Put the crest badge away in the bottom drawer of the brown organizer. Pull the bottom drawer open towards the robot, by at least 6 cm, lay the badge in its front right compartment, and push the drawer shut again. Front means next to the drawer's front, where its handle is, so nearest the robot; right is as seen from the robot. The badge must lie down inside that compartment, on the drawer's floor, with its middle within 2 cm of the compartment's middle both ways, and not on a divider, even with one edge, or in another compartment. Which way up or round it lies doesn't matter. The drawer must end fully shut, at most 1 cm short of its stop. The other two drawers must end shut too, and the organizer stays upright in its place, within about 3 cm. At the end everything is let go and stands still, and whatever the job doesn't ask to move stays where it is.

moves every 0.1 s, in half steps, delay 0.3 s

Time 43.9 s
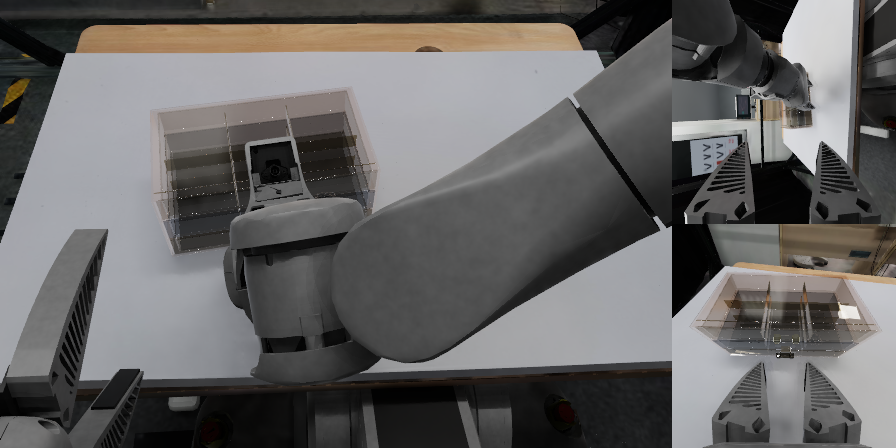C555 R488636337489582556598499520080e570521292 L463595300497535594501594465119e484560137

R502470495502502501506
R501484503
R500492504
R500492504
R500492504
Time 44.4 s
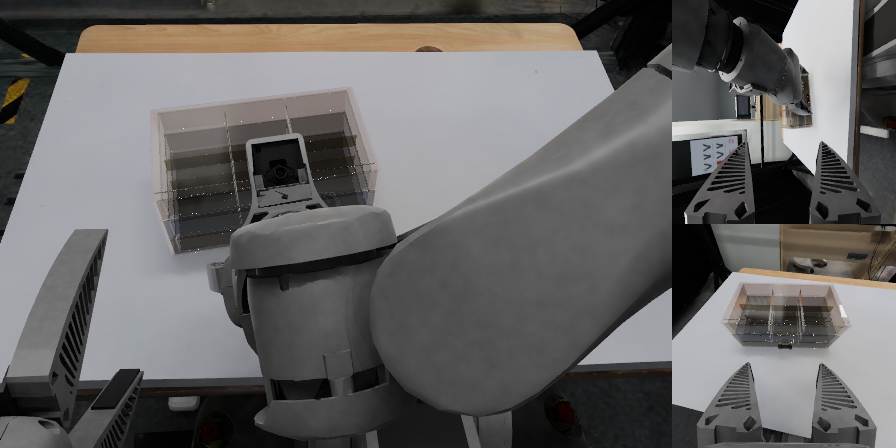C555 R489627330489582556598500520118e572513292 L463595300497535594501594465119e484560137

R501496503
hold
hold
hold
hold
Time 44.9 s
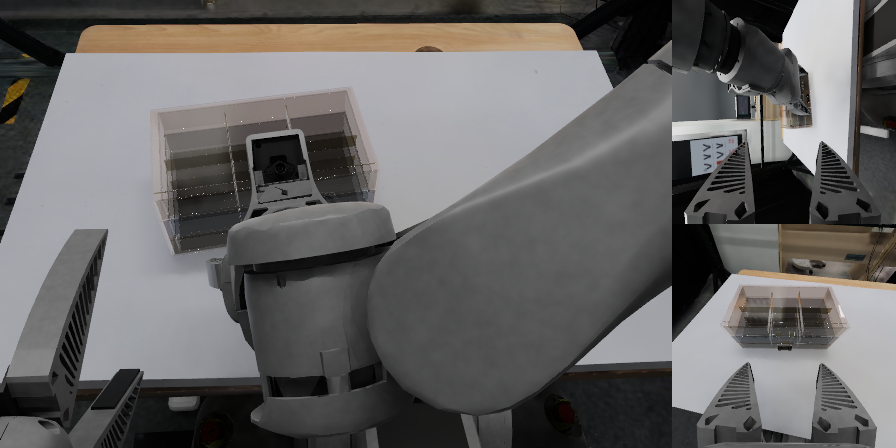C555 R489627330489582557598500520118e571513292 L463595300497535594501594465119e484560137

hold
hold
hold
hold
hold
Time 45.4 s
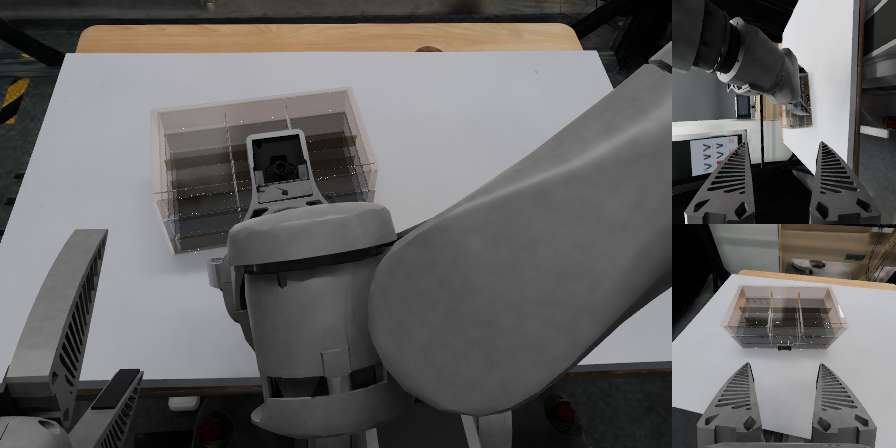C555 R489626330489582557598500520118e572513292 L463595300497535594501594465119e484560137

hold
hold
hold
hold
hold
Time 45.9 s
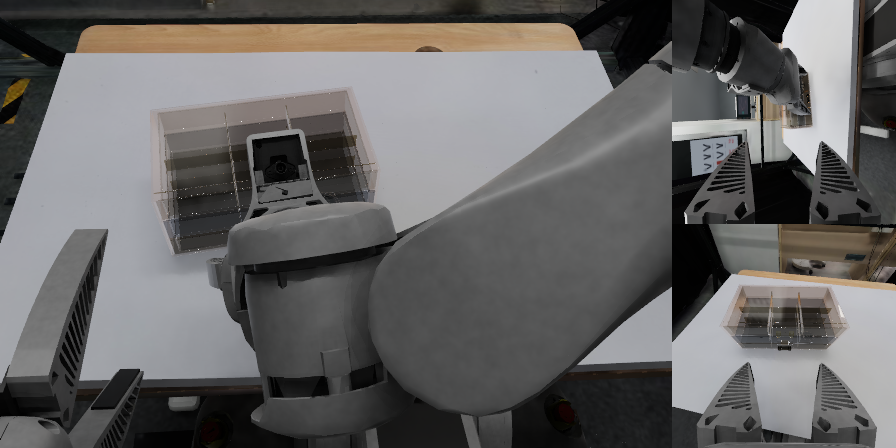C555 R489626330489582557598500520118e572513292 L463595300497535594501594465119e484560137

done
